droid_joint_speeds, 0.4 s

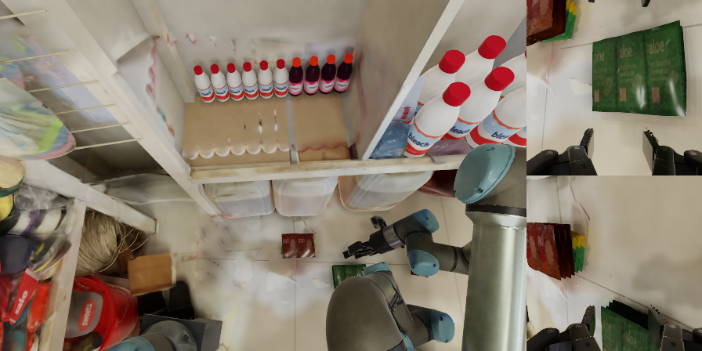R joints 85 -14 117 -168 -56 -205, 332 -121 68, -32 58 -75, 11 -76 -64, 57. L joints -156 -166 -80 -52 107 105, 169 -144 69, 10 51 -85, 12 -86 -50, 54. Camera 177 108 1241, 35 11 -93, 12 -99 -7

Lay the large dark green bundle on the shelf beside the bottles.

[-0.01, 0.14, -0.09, -0.05, 0.00, -0.02, 1.00, 0.01, -0.12, 0.09, 0.03, 0.01, 0.01, 1.00]
